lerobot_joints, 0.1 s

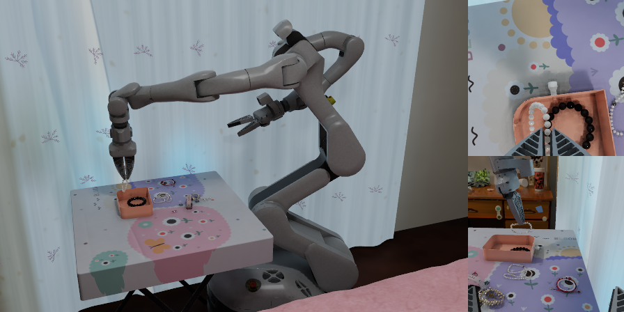R joints -156 -4 3 -152 -4 25 11, 210 -143 244, 89 29 -34, 32 -95 2, 119. L joints -33 18 95 -42 -24 28 -70, 656 104 127, 4 -25 -97, -99 -15 0, 5. Base. Camera 279 1844 844, -3 -94 -34, -100 3 0
{"right_j1.pos": -156.4, "right_j2.pos": -4.4, "right_j3.pos": 3.3, "right_j4.pos": -152.4, "right_j5.pos": -4.3, "right_j6.pos": 24.8, "right_j7.pos": 10.9, "right_grip.pos": 99, "left_j1.pos": -32.7, "left_j2.pos": 18.2, "left_j3.pos": 95.3, "left_j4.pos": -42.4, "left_j5.pos": -23.7, "left_j6.pos": 28.1, "left_j7.pos": -69.6, "left_grip.pos": 4, "forward.pos": 0.0, "left.pos": 0.0, "turn_left.pos": 0.0}

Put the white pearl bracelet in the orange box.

{"right_j1.pos": -156.4, "right_j2.pos": -4.4, "right_j3.pos": 3.3, "right_j4.pos": -152.4, "right_j5.pos": -4.3, "right_j6.pos": 24.8, "right_j7.pos": 10.9, "right_grip.pos": 99, "left_j1.pos": -30.0, "left_j2.pos": 16.2, "left_j3.pos": 95.9, "left_j4.pos": -39.4, "left_j5.pos": -24.7, "left_j6.pos": 26.1, "left_j7.pos": -66.7, "left_grip.pos": 1, "forward.pos": -0.1, "left.pos": 0.0, "turn_left.pos": 0.0}
